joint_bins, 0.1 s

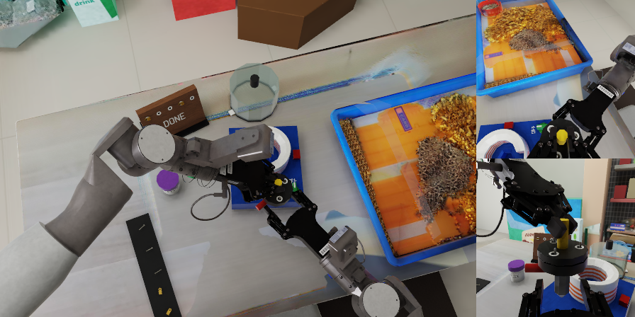R joints -40 18 -9 -118 5 -15 6, 361 -123 140, 91 41 0, 41 -91 -1, 50. L joints -77 25 83 -84 -48 20 -59, 371 -119 222, -30 -76 -58, -93 36 1, 13. Camera 160 26 985, 34 -11 -93, -31 -95 0

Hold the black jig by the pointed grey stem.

129 128 127 128 128 129 128 183 128 128 128 128 128 128 128 0
